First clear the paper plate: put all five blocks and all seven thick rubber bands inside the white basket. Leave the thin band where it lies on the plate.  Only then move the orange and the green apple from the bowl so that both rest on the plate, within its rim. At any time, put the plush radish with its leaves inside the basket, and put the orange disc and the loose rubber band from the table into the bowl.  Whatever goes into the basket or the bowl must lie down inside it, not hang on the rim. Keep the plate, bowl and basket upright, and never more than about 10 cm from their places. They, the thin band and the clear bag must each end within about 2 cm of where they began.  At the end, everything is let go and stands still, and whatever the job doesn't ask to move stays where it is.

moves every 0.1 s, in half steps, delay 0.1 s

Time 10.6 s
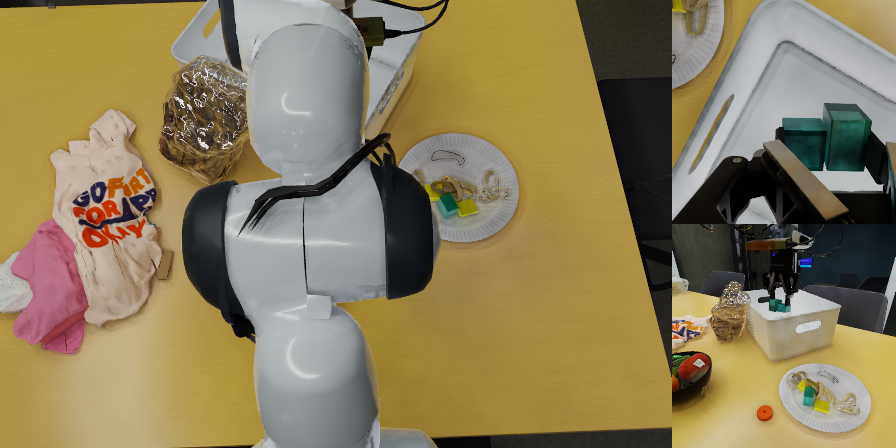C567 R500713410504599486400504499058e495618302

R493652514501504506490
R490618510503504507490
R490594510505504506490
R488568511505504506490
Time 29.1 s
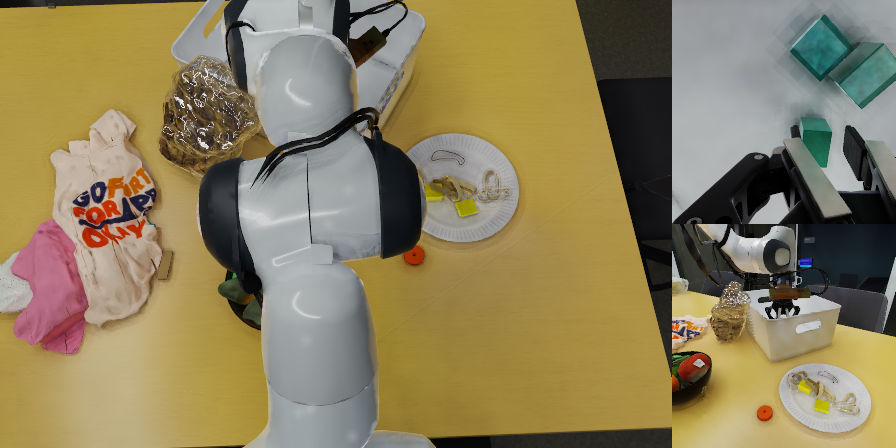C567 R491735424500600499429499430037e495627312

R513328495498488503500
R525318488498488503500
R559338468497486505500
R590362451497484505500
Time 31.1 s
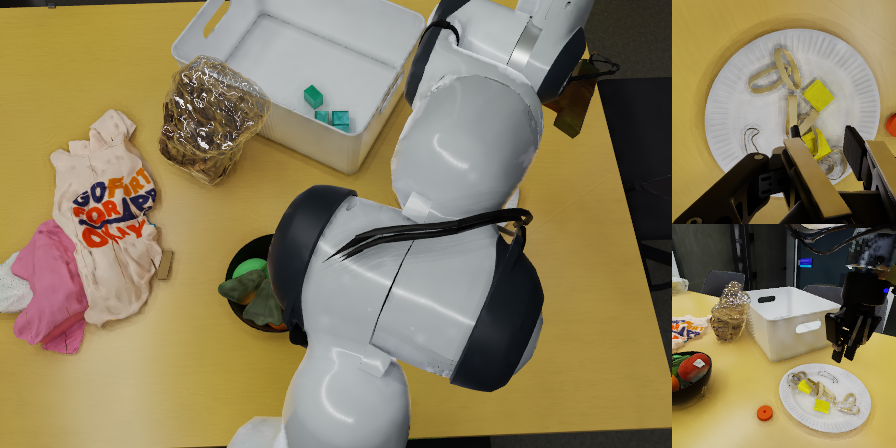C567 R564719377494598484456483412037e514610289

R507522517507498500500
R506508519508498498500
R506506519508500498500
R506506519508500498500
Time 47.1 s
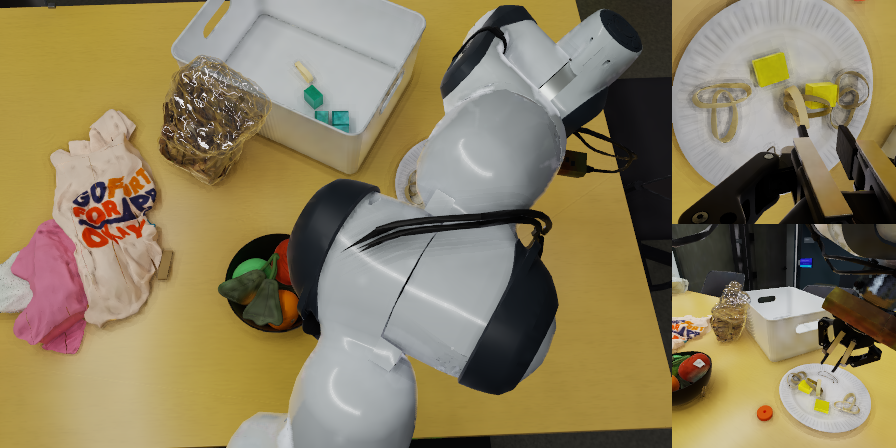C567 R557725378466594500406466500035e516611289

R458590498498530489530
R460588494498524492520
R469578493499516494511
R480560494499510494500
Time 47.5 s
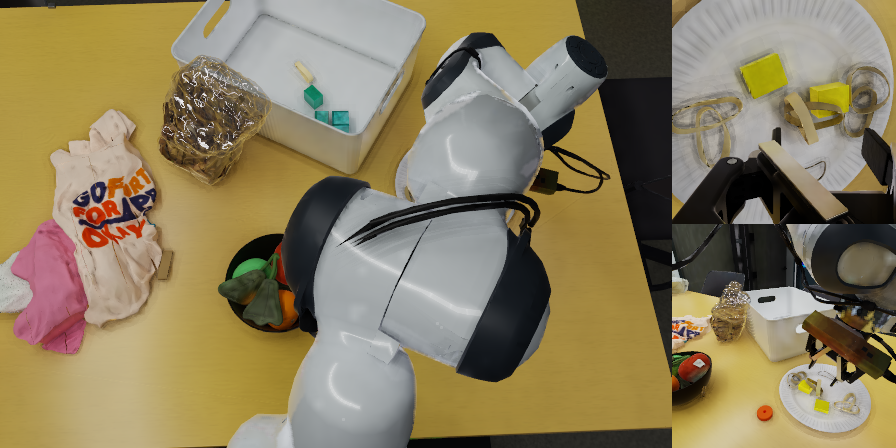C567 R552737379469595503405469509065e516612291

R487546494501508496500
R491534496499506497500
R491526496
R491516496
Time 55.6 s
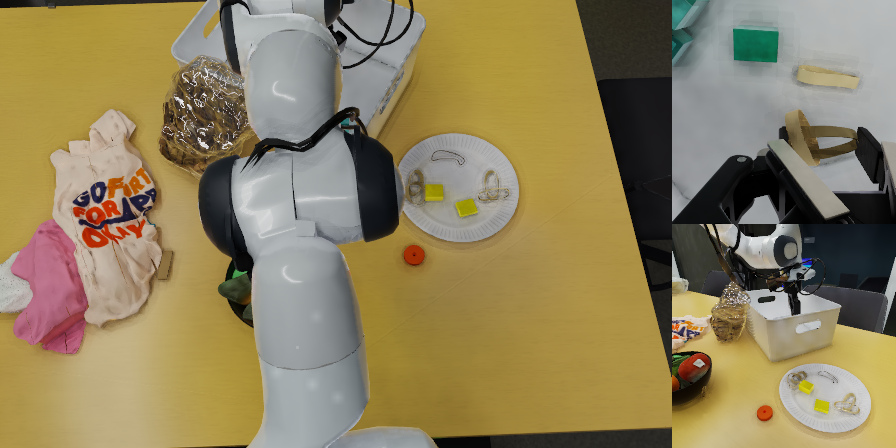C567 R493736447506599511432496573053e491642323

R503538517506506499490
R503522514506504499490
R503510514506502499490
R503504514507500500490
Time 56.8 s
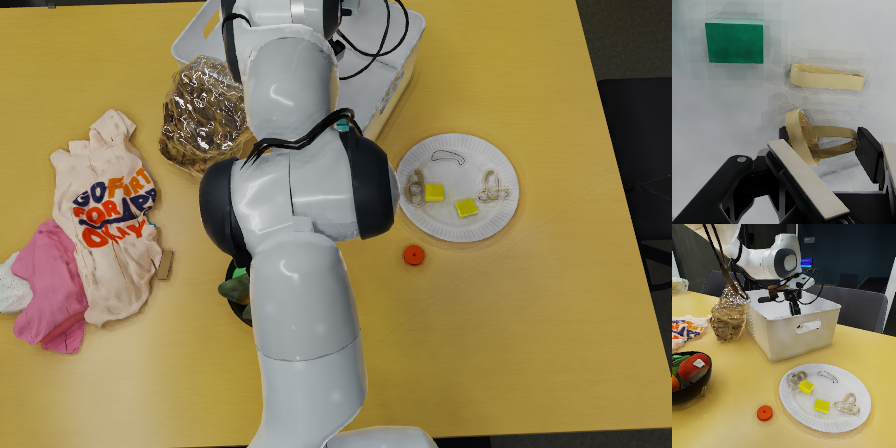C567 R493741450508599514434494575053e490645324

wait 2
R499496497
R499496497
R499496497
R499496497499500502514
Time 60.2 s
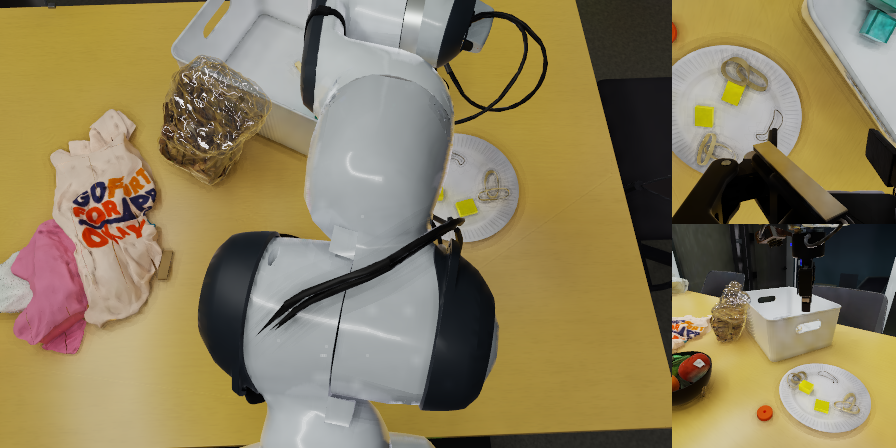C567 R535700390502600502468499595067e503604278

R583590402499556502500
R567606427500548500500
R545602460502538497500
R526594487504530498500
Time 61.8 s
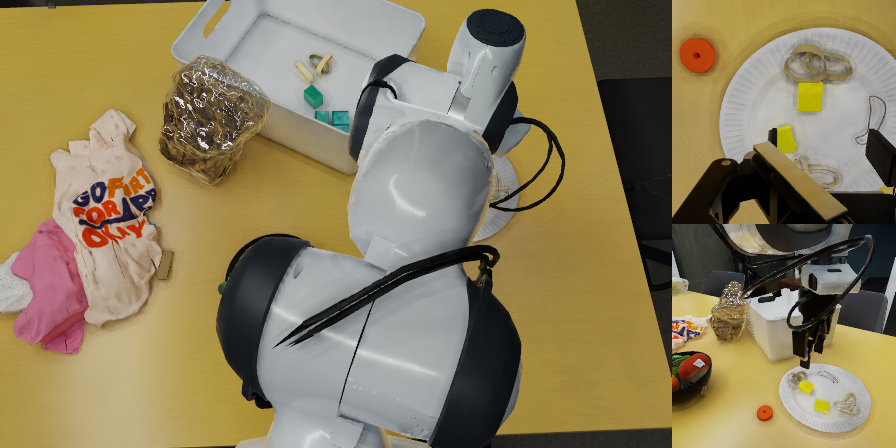C567 R548723375500600501501499600067e506604276

hold
R497498498
R497498498
R498498496
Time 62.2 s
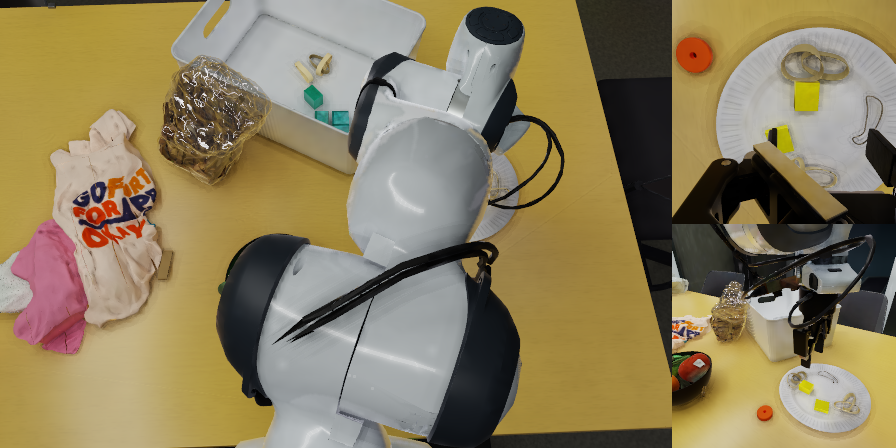C567 R548722376500600501501499600067e506604276

R498498496
R498498496
R498498496
R498498496
R498498496
R498524496499496502472
R496548495499494502472
R496578495497492501475
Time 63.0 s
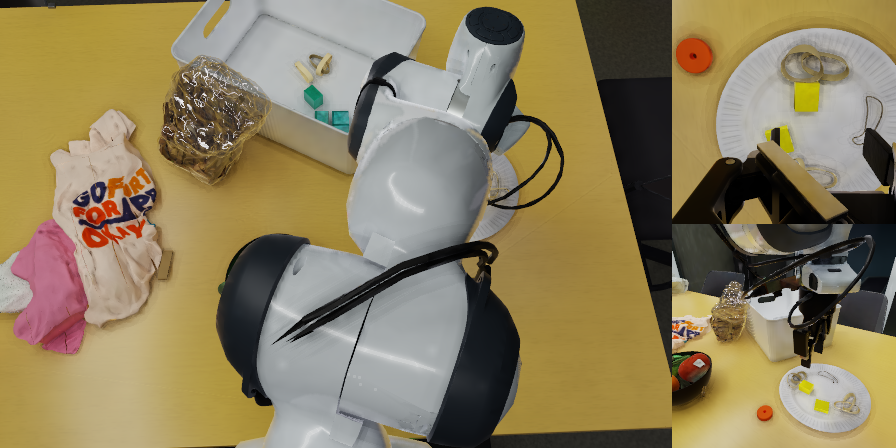C567 R547724375500600500501500600054e506604278

R498600499500490500485
R501600503501490498495
R502592504501492498500
R502572504501494498500
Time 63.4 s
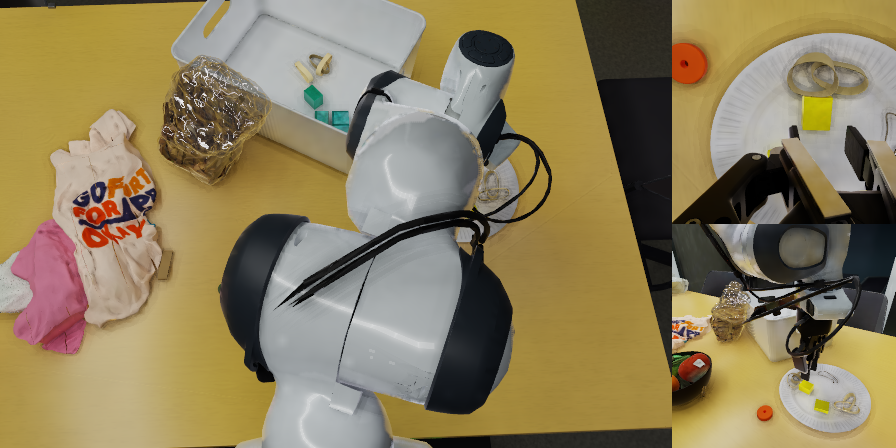C567 R547736375500600499499501600039e506607283

R502556504503494499500
R502540504503494499500
R502532504503494499500
R502522504503494499500
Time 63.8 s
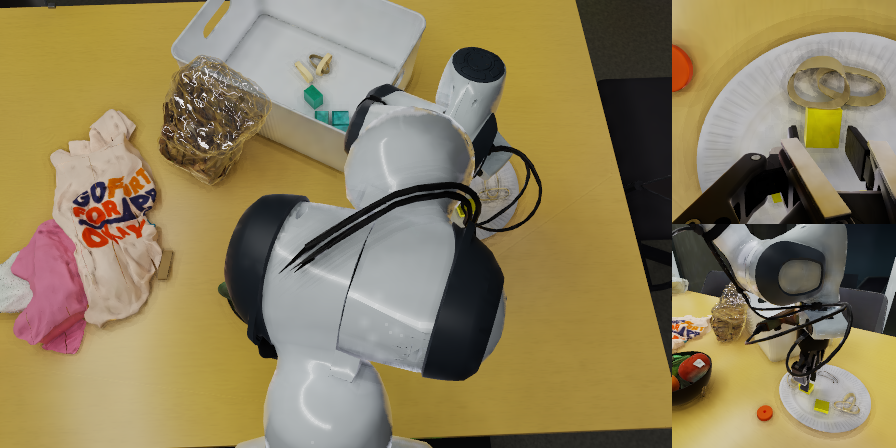C567 R547743375500600498500502600039e506609288

R501516503504494501500
R501510503504494501500
R502508501504494501500
R502508501503494499500
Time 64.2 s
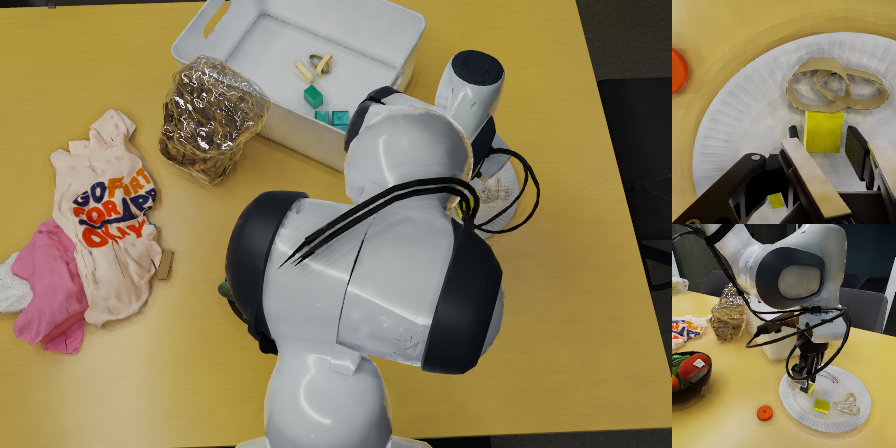C567 R547744375500600499499501600039e506609289

R502508501503494499500
R503508499503494499500
R503506499
R504504498
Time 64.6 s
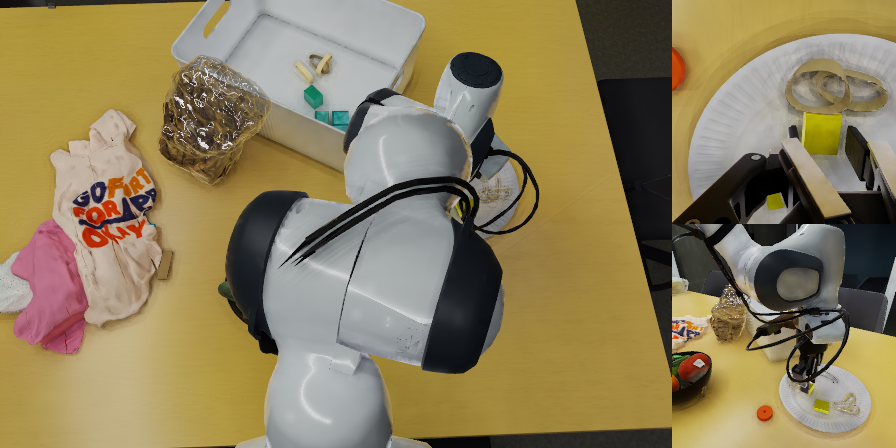C567 R547745375500600500497500600039e506609289

hold
hold
hold
hold
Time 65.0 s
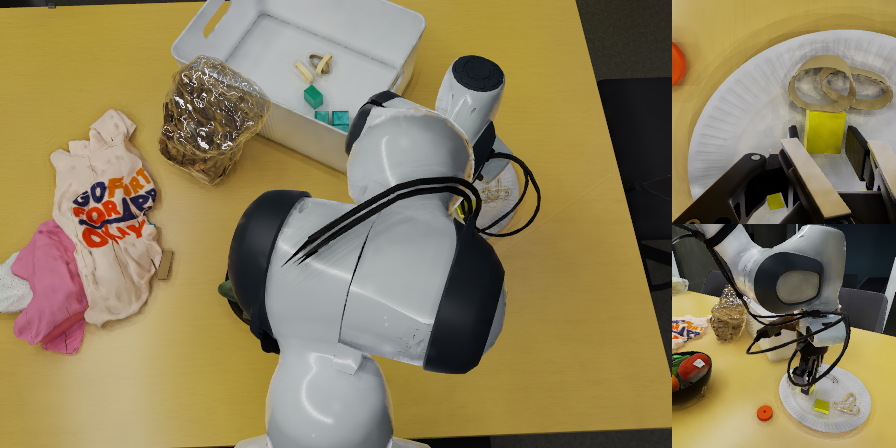C567 R547745375500600500496500600039e506609289

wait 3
R500500500500500500460
R500500500500500500460
R500500500500500500464
R500500500500500500473
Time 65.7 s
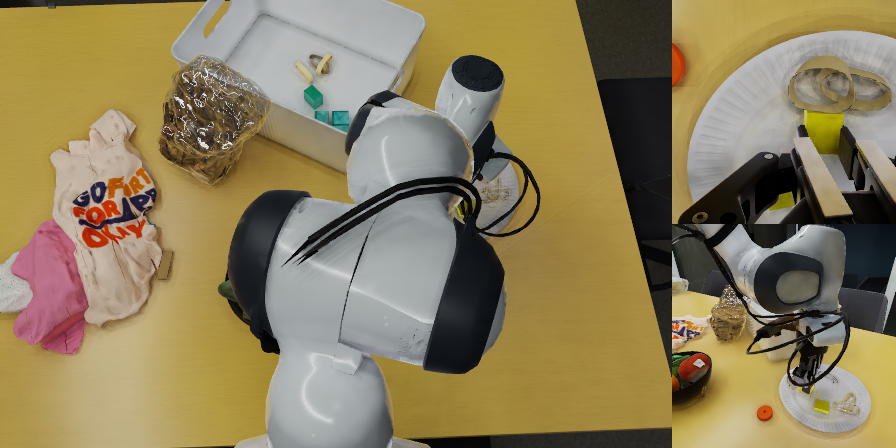C567 R547745375500600500496500600026e506609289

R500500500500500500474
R500500500500500500474
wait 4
R504478501
R510456500
R510424500
R509398497
R504390491
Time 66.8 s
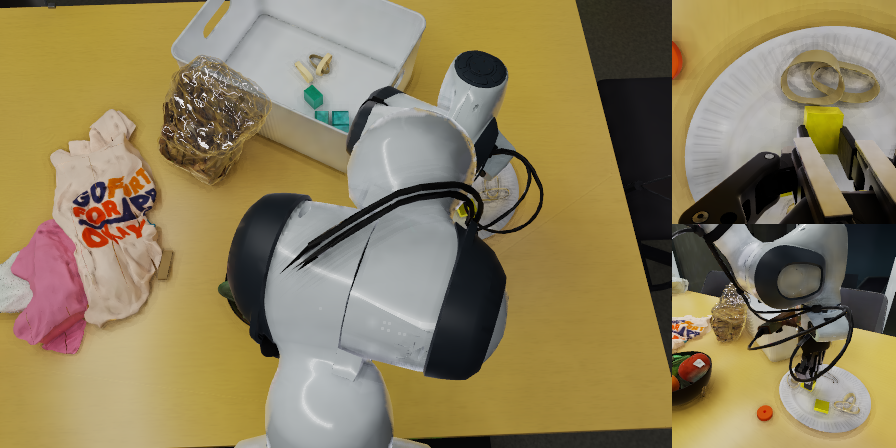C567 R548739377500600502496498600026e506608286

R501396488
R499426484493502500490
R500456483493504500490
R501480484492504497490
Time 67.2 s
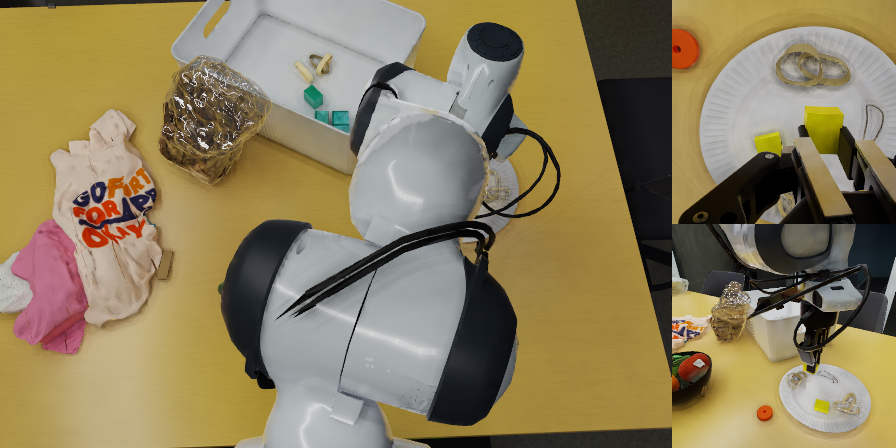C567 R548727377499600503495497600025e506605280

R503492485492504497490
R503494485492504497490
R503494485492504497490
R502494490494504498490
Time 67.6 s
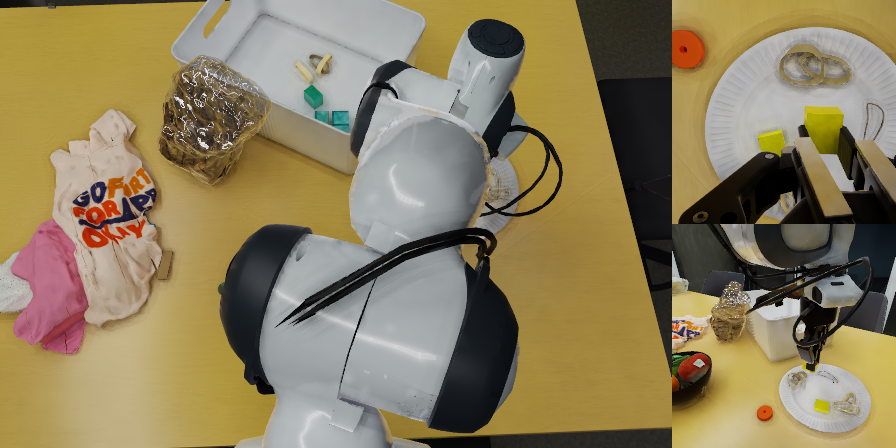C567 R548727376500600502495498600025e506605279

R501492496
R498492499
R497494501
R497496501
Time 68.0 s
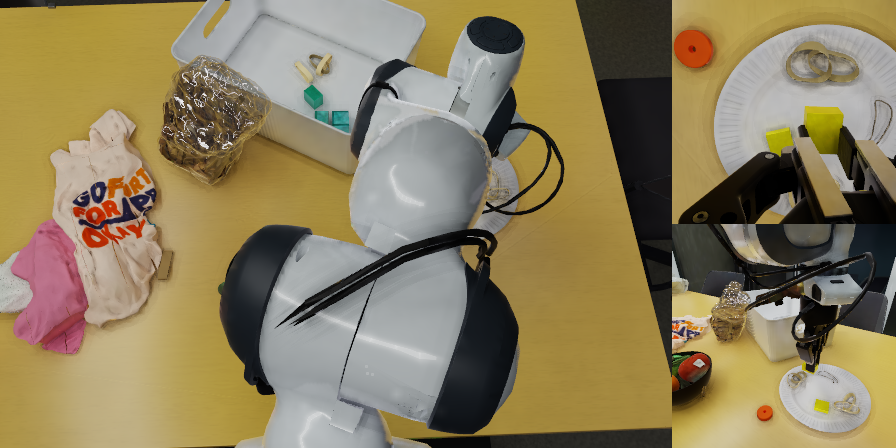C567 R548726375500600500497500600025e506605279

hold
hold
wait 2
R499472502500494500490
R499444504499488497490
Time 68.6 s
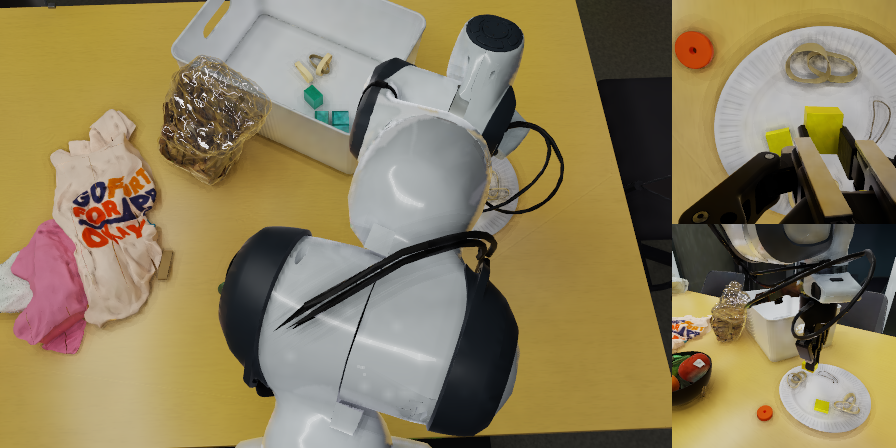C567 R548726375500600500497500600025e506604277

R493396517499474497490
R484360530501464496490
R469346559499450494490
R456348584499440494490
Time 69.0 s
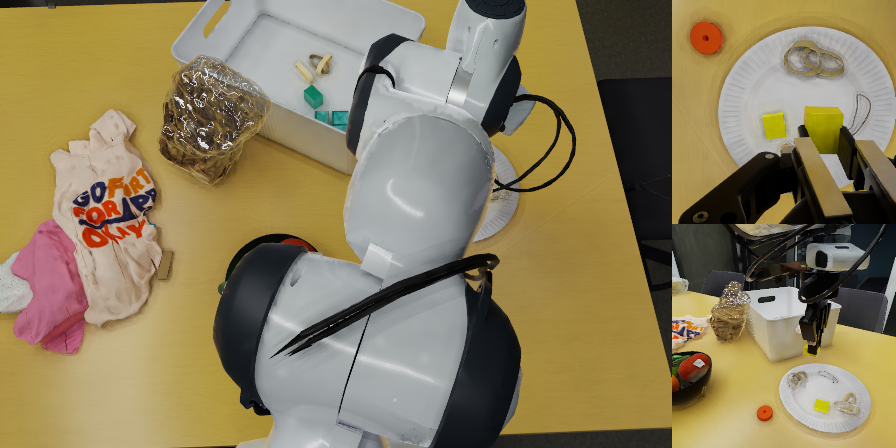C567 R547709378503600499484501599025e505603274

R441382617498432492490
R433416643495426489490
R428460664494422488490
R426492680492418487490
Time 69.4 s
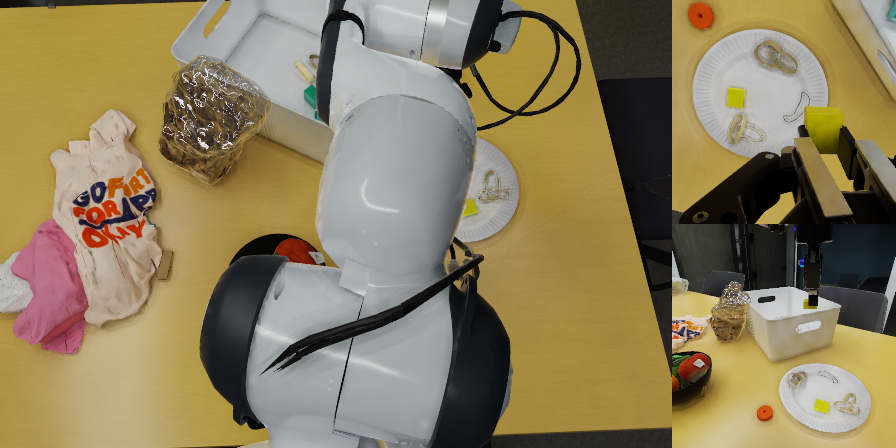C567 R536689394507600502452502588025e503605278

R428516691490416486490
R430528695490414486490
R434552690490414486490
R435574686492414487490
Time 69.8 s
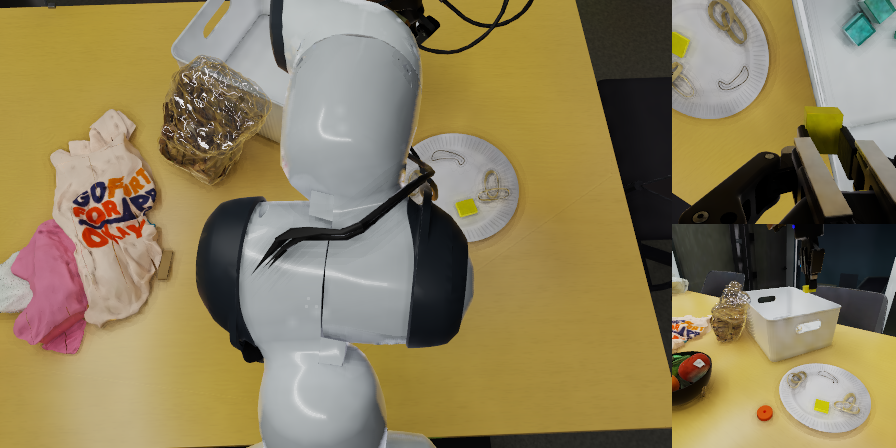C567 R523689417513599503422508562025e499613295

R451616656494416488490
R462650629494418488490
R482678592495424489490
R495690567498428492490
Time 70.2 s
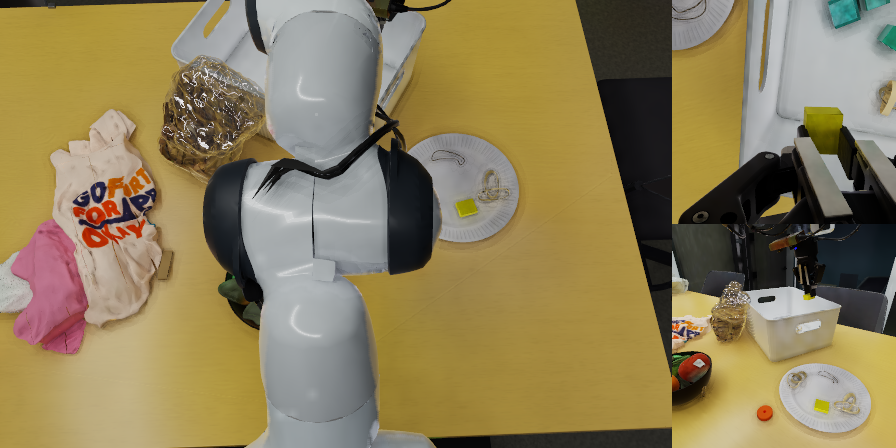C567 R515706434518598504405516527025e497626311

R501678544502438494490
R503662527502448497490
R504628515503460499490
R502602511502468501490
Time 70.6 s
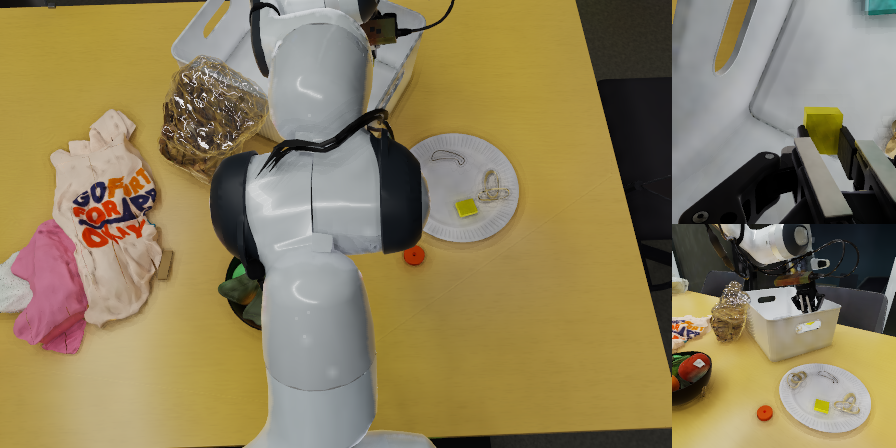C567 R516730438521597507402521503025e496633317

R500576510503474502490
R498562510504480505490
R498544510504484505490
R499532509504488505490
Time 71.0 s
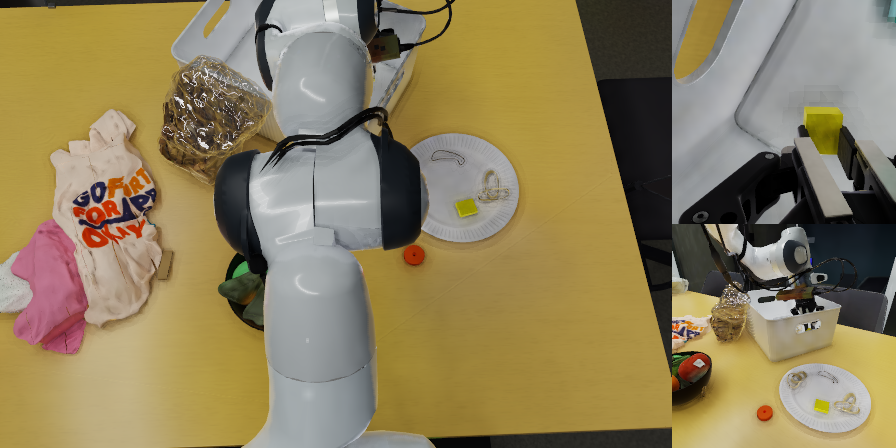C567 R516738438521597508403522495025e497636319

R499524512504490505490
R499522512505492503490
R499522512505492503490
R499522512505492503490
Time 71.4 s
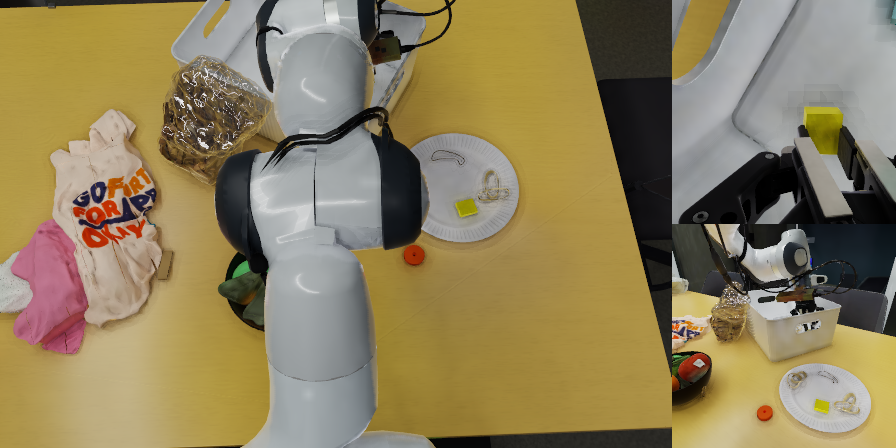C567 R516738439521597509403522494025e497636319

R500520507504494505490
R502516504
R501508503
hold
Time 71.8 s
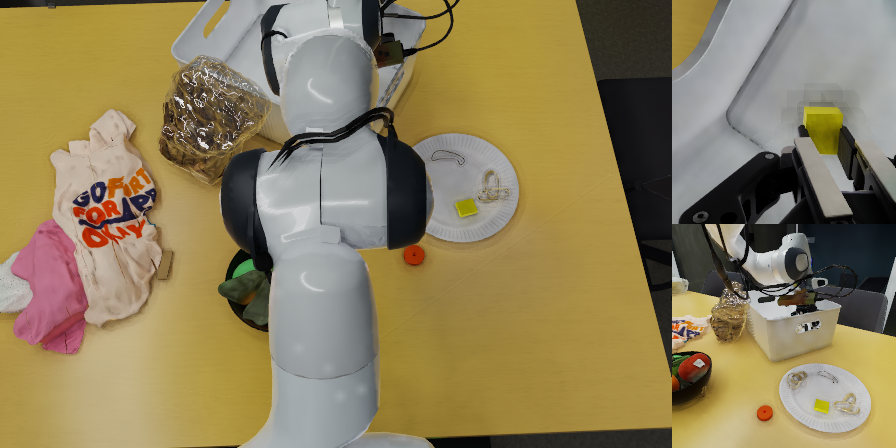C567 R516741440519598511402520492025e498637320

R496498499
R496496499
R497496498
R498496499
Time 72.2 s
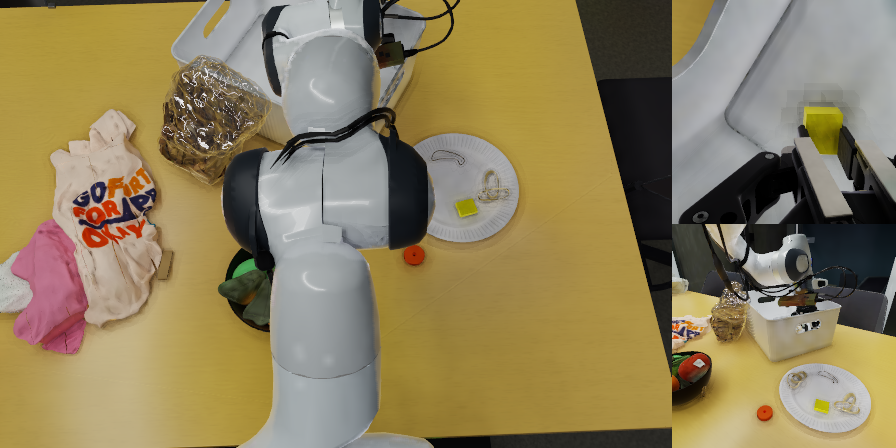C567 R516741440519598511402520491025e498637320

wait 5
R498496499500500500514
R499498497498500499514
R499498497498500499514
R499500497498500499507
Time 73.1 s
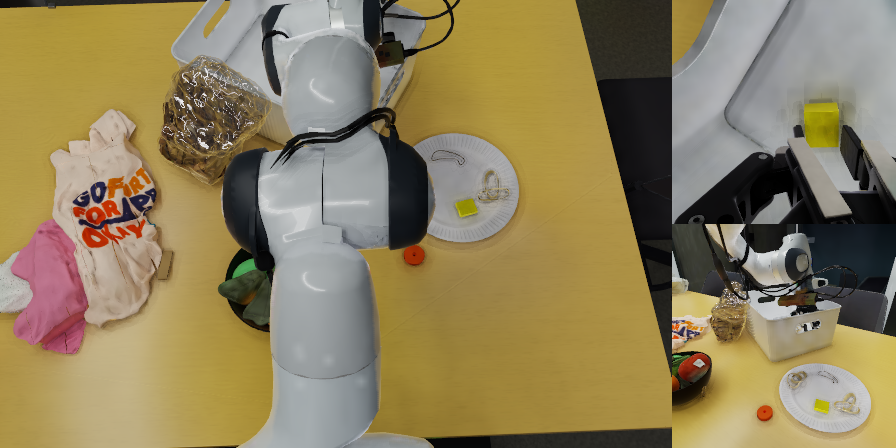C567 R516741440519598511402520492040e498637320

hold
hold
hold
hold
hold
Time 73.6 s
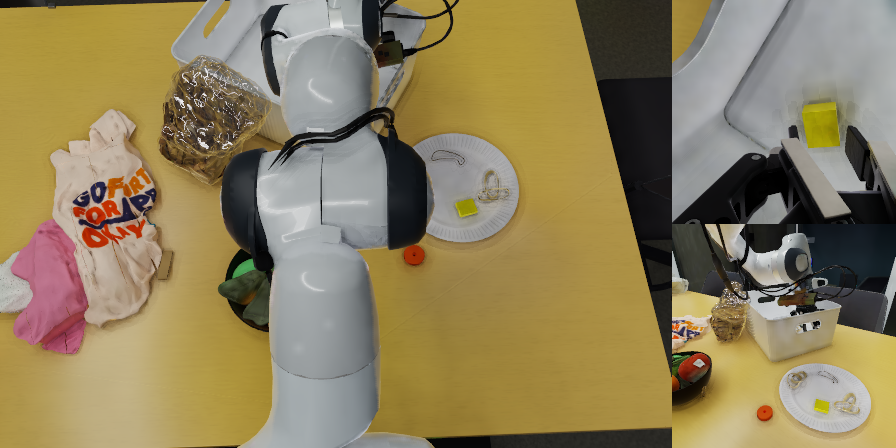C567 R516741440519598512402520491039e498637320

hold
hold
R501472498
R500444500
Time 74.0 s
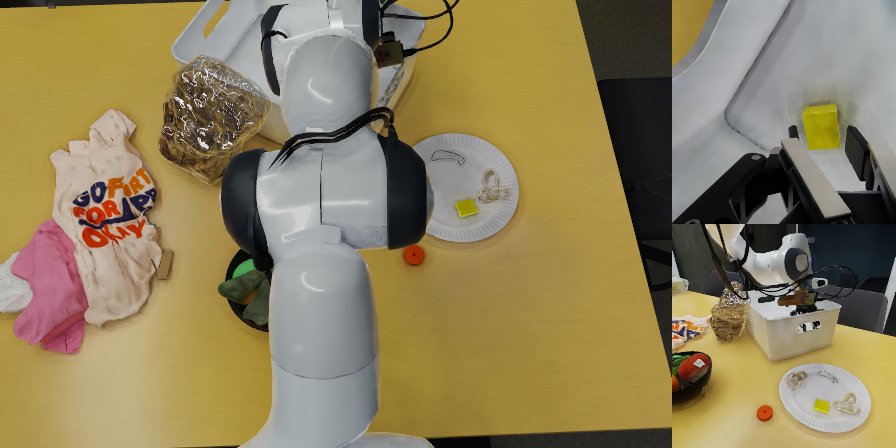C567 R516741439519598511402520491039e498636319

R500394500
R499356502
R499330497
R502318494
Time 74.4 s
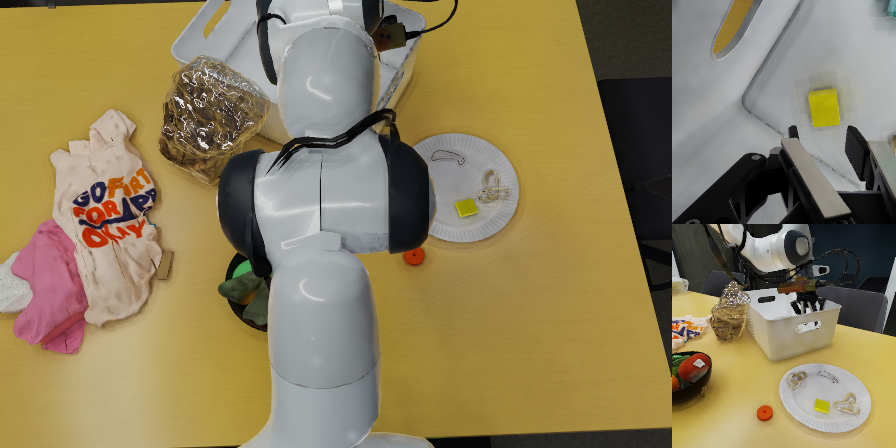C567 R516724440519598511402520492039e498631316

R513326470
R524338448
R544378409
R558410375
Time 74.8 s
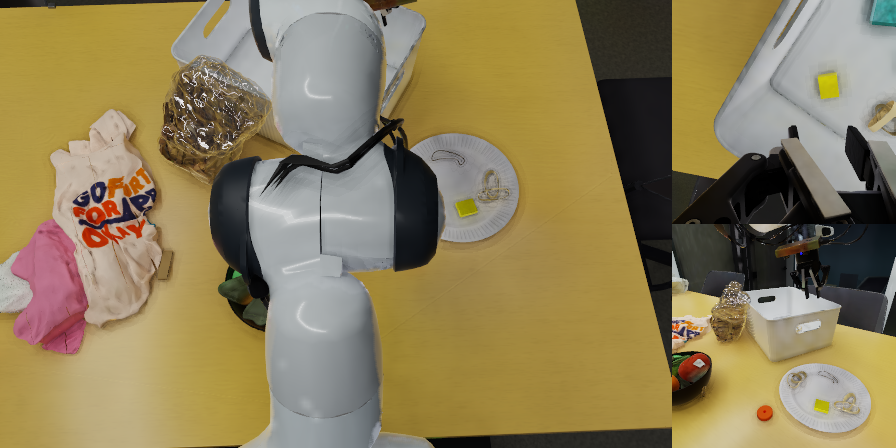C567 R519695433520597511402521492039e499620305

R568456343496498512500
R571484320495496521500
R571502313493494531500
R570508315494492537500
